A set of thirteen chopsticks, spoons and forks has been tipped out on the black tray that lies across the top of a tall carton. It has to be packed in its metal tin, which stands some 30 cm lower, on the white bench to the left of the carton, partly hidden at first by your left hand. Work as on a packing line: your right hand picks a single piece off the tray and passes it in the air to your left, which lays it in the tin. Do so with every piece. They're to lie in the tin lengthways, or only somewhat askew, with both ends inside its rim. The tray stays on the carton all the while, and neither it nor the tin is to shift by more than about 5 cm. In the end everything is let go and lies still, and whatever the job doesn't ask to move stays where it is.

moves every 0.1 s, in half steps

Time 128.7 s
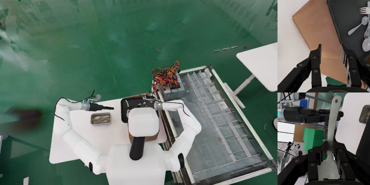C559 R471789383402521505522594525009e591758329 L438808392569568525573436475035e380729318

R471488488501492520492 L532466494493490480500
R484494491496498508492 L531468492491492479500
R496492500 L542456492486488471500
R500496500 L532466496491492479500
R500496502 L530466494491494481500
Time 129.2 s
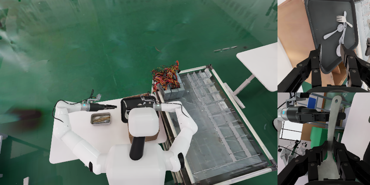C559 R468788381401516503516596525009e587762330 L446799391579556526560421488035e378731316

R500496502 L542452492485490473500
R500496502 L532464494491494479500
R500496502 L526472495493496482500
R500496502 L532466496489496479500
R500496502 L534466494489496479500
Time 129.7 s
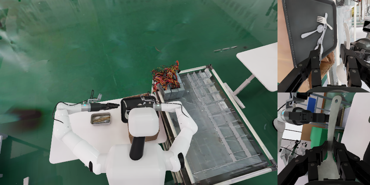C559 R468788381401516503516596525009e587762330 L454789389586543526545411499035e378734315

R500496502 L526476495495498486500
R500496502 L518482497497496490500
R500496502 L516482499494496492500
L512484499496496492500
L512486499498498492500
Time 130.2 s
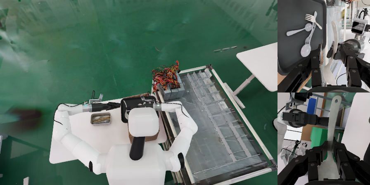C559 R468788381401515503516596525009e587762330 L459785388589536527537407504035e376735312

L510488499496498494500
L512486499496498494500e494492492
L512486499498498494500
L508488500498496494500
L504494500
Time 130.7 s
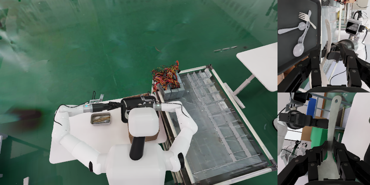C559 R468788381401515503516596525009e587762330 L461782388590533528532406507035e376735311

hold
hold
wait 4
L520506507498506502500
L539514512498512502500
L550514509498512500500
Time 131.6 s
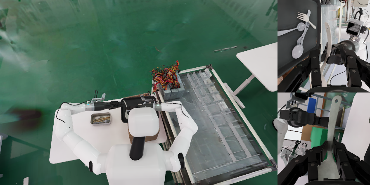C559 R468788381401515503516596525009e587762330 L466784390591533524533406507035e379736316

L544514504496510500500
L530510504
L524508501
L510508501500500500466
L506504500500500500466
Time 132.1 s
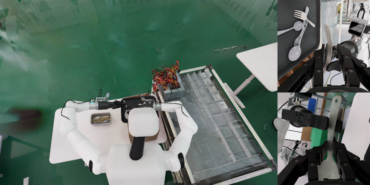C559 R468788381401515503515596525009e587762330 L472786391592533521533406507015e383737321

L500502500500500500478
L500498500500500500494
L500498500500500500494
L500498500500500500494
R500502498500498500516
R500502498500498500516
R522500499504498496513 L488500501
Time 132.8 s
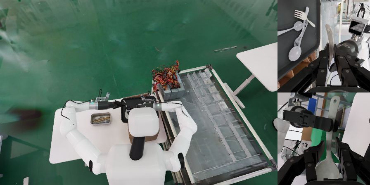C559 R468787381401515502515596525022e586761331 L471786391592533521533406507007e383737321

R542500498506496492500 L478502503
R552508509513492483500 L462504504506500508494
R545516510519486473500 L450506501511500519494
R537514512520486471500 L432506506515500527494
R533516512519486473500 L425508510518500531494
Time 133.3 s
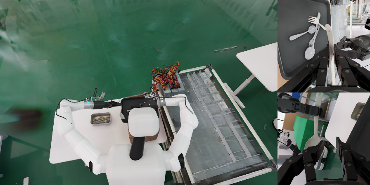C559 R480791384406534498530587540023e585750336 L459787392586544524546411499007e382732320

R522512507513490483500 L450504505513500521494
R520510505513492483505 L448508505511502521494
R530520508519490475505 L436514505514504529494
R524512509515492483500 L454506505511504521494
R524512509515492483500 L450510505511506523494
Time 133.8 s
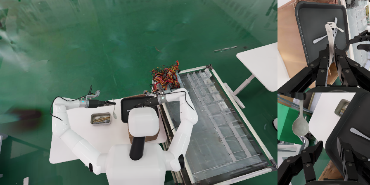C559 R486794387413549497540575553028e583740340 L445789394577558528562423488007e379724316

R530522510517488475500 L438520505514508531494
R522510509513492483500e491458510 L458508506511504521494
R522512507513490483500e492458508 L454516503509506521494
R531518512519488475500 L438524505512510529494
R519508511513492483500 L458516506509506521494
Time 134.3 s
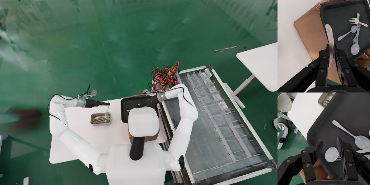C559 R493798390424565498548558566028e580730342 L432793395564570530576440476007e380718316

R522510509513490483500 L462520504507510520494
R533522512517486475500 L444532503510514529494
R520510507513488485500 L462522504507508520494e506480500
R518512507511490485500 L464526504505510520494
R530520510513486477500 L452538505506516528494
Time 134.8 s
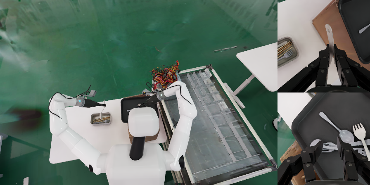C559 R500802393436577499549541577028e577724344 L421799396552580529584459464007e381714317

R518510507511490485500 L466528504505512520494
R516508505509490486500 L468532502505512518494
R528516510511486481500e478468505 L460548504505518526494
R518510507507490484500e480472503 L470538502501514520494
R512506509507492488500 L476542501501516518494
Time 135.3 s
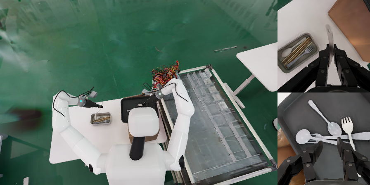C559 R505804395447585501546528584028e572718345 L412808397540588526584476452007e384714320

R520512509511488485500 L468558500503520522494
R518512505507492486500 L474548499501514518494
R514508505507492488500 L480548501499516518494
R520510507507490486500 L478562503499522522494
R516508507507490488500 L482556499499518518494
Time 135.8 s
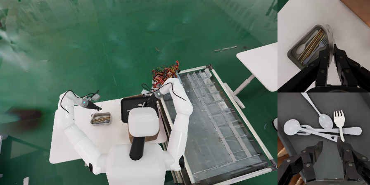C559 R510807397457590503542517589028e569715345 L406822397528593521578490438007e388717325

R514508505505492488500 L486556499499518516494
R516510505507490486500e482480501 L486566501499522520494
R514508505505492488500 L490562497497518518494
R510506505504492492500 L494560500497520516494
R510508505502492492500 L494570500497522518494
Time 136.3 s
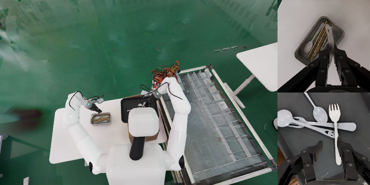C559 R513808399465594504537510592028e565712346 L403837397517597516567501426007e392722330

R514508505503492490500 L496570498497520516494
R510508503503494490500 L498566500497520516494
R512506501503494490500 L498570500497520518494
R512506503502494492500 L502572498497522518494
R510506503500494494500 L500572498499522518494
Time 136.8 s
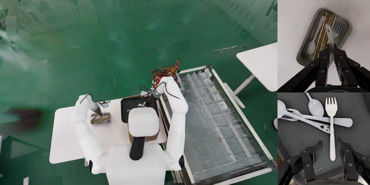C559 R516810400471596505532505594028e561711347 L403855397505599512552508415007e399730335

R510506503500494494500e472494504 L498572500499522518494
R506508498500494492500 L500566498499520516494
R502502502 L500542500501512510494
L500534500501510510494
R504502500 L496534502503510512494
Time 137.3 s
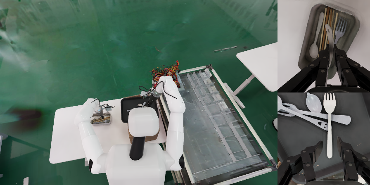C559 R518810401475597505530503595028e557710347 L402867397495599513540514409007e404735338

R504504498498498498500 L502536498503510510494
R502504498e484502503 L500528500502508508494
R500506496500498496500 L498522500502508506494
R498504496 L500518500502506504494e502512500
R502500500 L498516498502504504494
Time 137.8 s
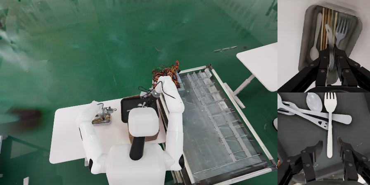C559 R518811401477597504529503596028e556710347 L402873397491598516534518408007e405737338

R504500500 L498516500502504506494
R504500500 L500516500500506506494
R506502502500498498500e486502503 L502510500
R508504502500496496500e482502503
R502504498
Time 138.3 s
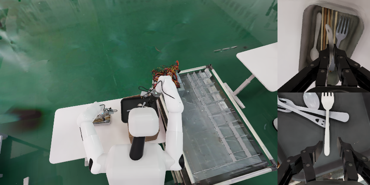C559 R519811402478597505528502596028e554710347 L402875397488598516531519407007e406739339

R498504496
R498504496
R498504494
R500502494
R500502498
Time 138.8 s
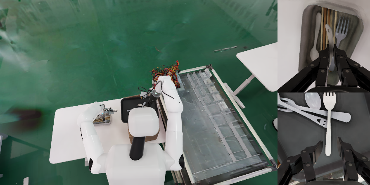C559 R519811401478597504527502596028e554710347 L402876397488598516531519407007e407739339

hold
hold
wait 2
R500520498502500500500 L500518500
R500540498504502500500 L500534498
R504542500502500500500 L504542496
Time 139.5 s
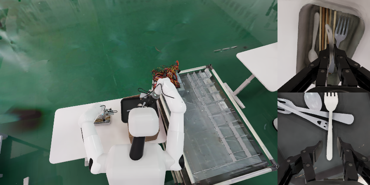C559 R518816401478597506528501596028e558711347 L402880397488598516530519407007e408743339

R504538504498498498500 L504540500
R500534502 L504534502
R494530498 L504530500
R496524500 L504526502
R498520500 L504522502
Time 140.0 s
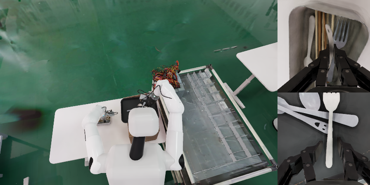C559 R517823401478598504527502596028e556715348 L402888397488598516530519407007e411750338

R500512500 L504516502
R502506500 L504512502
R502504500500500500472 L502508500502498498518
R502504500500500500472 L502502500502498498518e492504496
R502504498498500500483 L496500500500500500514
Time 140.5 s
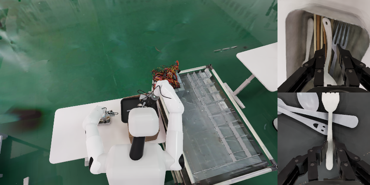C559 R517824402478598505527501596009e556716348 L402890397489598516531519407022e412753338

R502502496498500500491 L496500502
R500504496498500500491
R500504496500500500491 L504500500
R500504496
R504488496 L502474500
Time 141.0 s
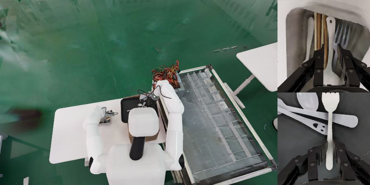C559 R517824402478597505527502596009e557715348 L402890396489598516531519407023e411752338

R506474496 L502450500
R502450498500502502491 L496416506501492490500
R498438498 L494398500497486478500
R490446497499508512491 L494402504497482476500
R482462497497514518491 L498418502499480478500
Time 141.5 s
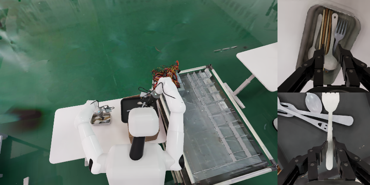C559 R517813400473596504531504595009e559711347 L403869397500599514541512410023e401739336

R484470495497516520491 L504428498499484478500
R488476497499510512491 L498450500501488486500
R484478499497510514491 L498448502503486488506
R474478497495512518491 L504436500501486484507
R474478493493514520491 L498422506503484480505
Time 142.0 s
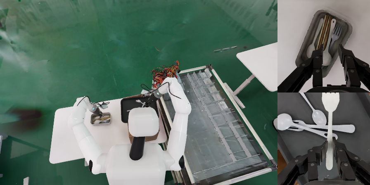C559 R511807399460592505540513591009e566710345 L403853397513598515553506415029e394732331

R484486495495510514491 L500448502503488486500
R482486497493510514491 L498450500503488488500
R474484495491512516491 L504436498503486484500
R470484492491514518491 L500422504505482482500
R480488493493508514491 L500448502503488488500
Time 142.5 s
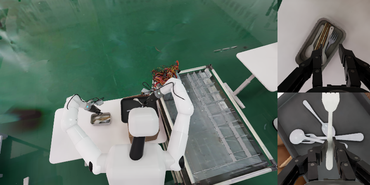C559 R505803398449586503547524585009e571713344 L403838397523595520563501422029e387726326

R482490495493508514491 L502450502503488486500
R472488492491512518491 L504436500503484482500
R468486492489512519491 L498422504505480482500
R482490495493508512491 L500448502503488488500
R480490495491508512491 L506450502503490486500
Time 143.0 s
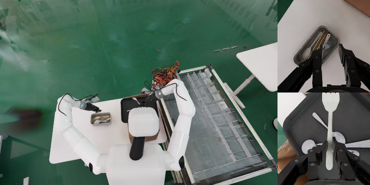C559 R499801396439579502550536579009e574717344 L403824397532591525571494430029e383721321

R470486492489510517491 L512436501503484482500
R466486492487512521491 L512422505505480480500e474486465
R466486492487512521491 L518426501503484478500
R466486494485512521491 L522432499501484478500
R468488492487510519491 L526436499501484478500
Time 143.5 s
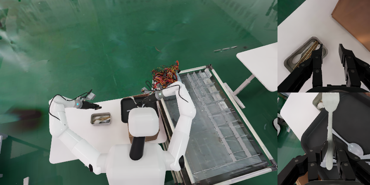C559 R490797394426567500549554569009e576723344 L408807397544584532579481442029e379719315

R466490490485510519491e514524495 L536438500499486476500
R464486492485512521491 L544442498497486474500
R470490494485510519491 L542450500499490476500
R470490492485508521491 L546454499497492476500
R462488490483510523491 L554458497494490472500
